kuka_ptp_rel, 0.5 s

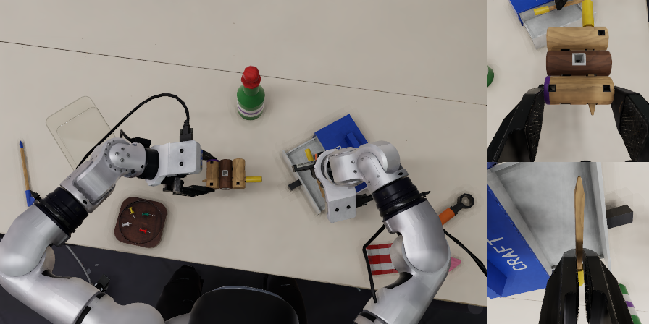R joints -86 -47 69 25 -55 -72 33, 325 -97 63, 16 17 -97, -39 92 9, 4. L joints -64 80 -61 -9 -60 16 -51, 276 92 135, 11 -78 -62, -99 -14 -1, 50. Camera 88 7 970, 25 3 -97, 14 -99 0

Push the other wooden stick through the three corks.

R: PTP_REL {A1 -0.88, A2 -7.29, A3 4.86, A4 -19.15, A5 30.60, A6 28.61, A7 28.10}
R: GRIP(0.0)
L: GRIP(8.7)
